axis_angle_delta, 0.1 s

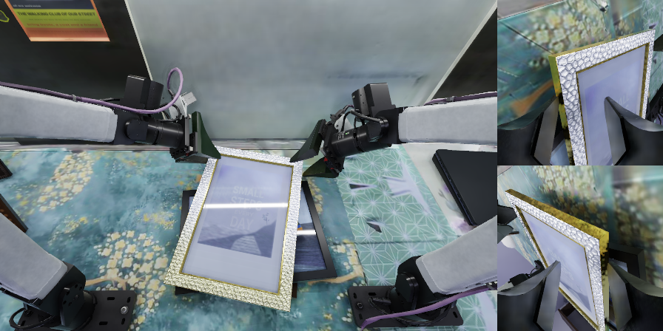R 298 -146 86, 32 66 -68, -22 -64 -73, 51. L 327 83 87, 34 -74 -58, -31 -67 67, 51. Camera -79 -3 548, 63 -2 -78, -2 -100 1

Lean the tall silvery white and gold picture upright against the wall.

right position: 0.7 1.6 2.5; rotation: 0.79 -0.49 0.36 6.1; gripper: 5.0
left position: -0.5 -1.8 2.4; rotation: -0.78 -0.14 -0.61 6.9; gripper: 5.0
